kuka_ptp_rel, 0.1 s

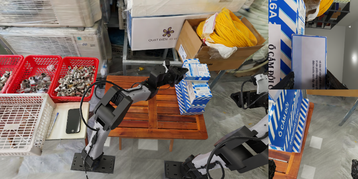R joints -51 94 100 -77 -37 -59, 299 -431 283, 63 18 -75, 25 -97 -2, 93. L joints -38 122 82 39 24 -93, 440 -202 242, 46 -89 -2, 7 2 100, 33. Camera -81 39 867, 53 2 -85, 8 -100 2

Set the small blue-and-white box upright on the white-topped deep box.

R: GRIP(93.6)
L: PTP_REL {A1 -0.20, A2 0.90, A3 0.29, A4 1.34, A5 0.07, A6 0.00}
L: GRIP(26.4)
